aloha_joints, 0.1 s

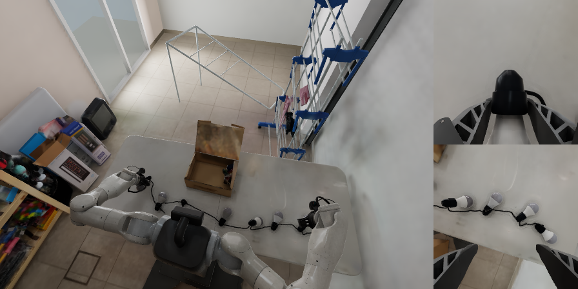R joints -40 38 43 -101 40 49 76, 226 -536 370, 21 2 -98, 37 -93 6, 78. L joints 78 5 -43 -97 -81 30 -8, 354 464 67, 38 -10 -92, -23 -97 1, 41. Camera -139 -166 1412, 56 14 -82, 24 -97 0
[1.357, 0.086, -0.751, -1.696, -1.412, 0.526, -0.143, 0.49, -0.704, 0.666, 0.753, -1.766, 0.703, 0.860, 1.325, 0.95]

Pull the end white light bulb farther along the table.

[1.354, 0.099, -0.752, -1.703, -1.418, 0.524, -0.146, 0.00, -0.704, 0.666, 0.753, -1.766, 0.703, 0.860, 1.325, 0.95]
